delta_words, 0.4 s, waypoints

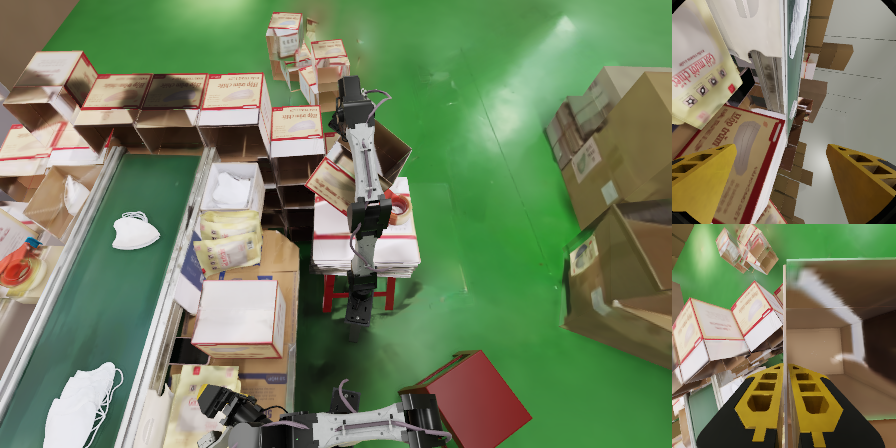R 28 778 801, -9 80 60, 80 42 -44, 2. L -273 904 89, -80 28 52, -30 -95 5, 93. Camera 1135, 0 86 52, 100 0 0

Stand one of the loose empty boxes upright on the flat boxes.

R left 106 down 68 near 63 tipnear 2 ccw 24 tipright 23 close 2 L right 0 tipaway 0 open 1
